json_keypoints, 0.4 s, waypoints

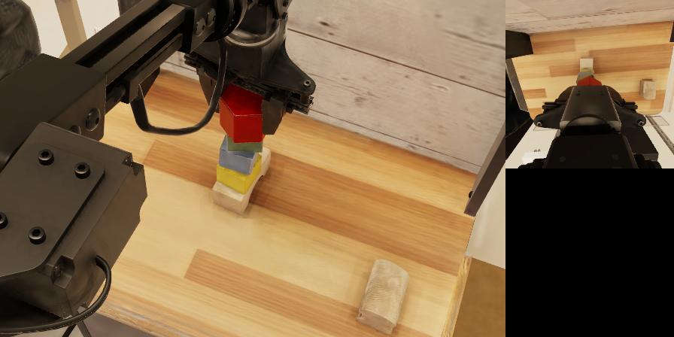R 311 4 144, 1 1 -100, -9 -100 -1, 38. Camera -3 -122 640, 46 18 -87, 36 -93 0
{"arm": {"points": [309.6, 2.4, 264.2, 313.7, 32.5, 144.6, 308.2, -25.1, 143.9]}}

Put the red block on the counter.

{"arm": {"points": [301.1, 3.3, 281.2, 302.8, 14.5, 161.3, 301.2, -5.4, 161.1]}}
